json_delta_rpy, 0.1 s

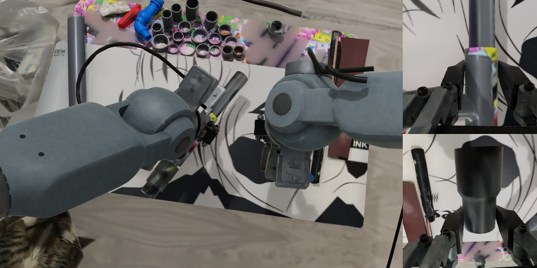R 460 -157 104, 23 -6 -97, 32 95 2, 34. L 531 -47 56, 30 -29 -91, -76 -65 -4, 33. Camera 171 41 1043, 32 -7 -94, -22 -97 0

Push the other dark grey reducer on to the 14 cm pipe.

{"right": {"position": {"x": 4.2, "y": -0.7, "z": 4.2}, "rotation": {"roll": -1.7, "pitch": -0.6, "yaw": 3.6}, "grip": 0.00}, "left": {"grip": 0.00}}
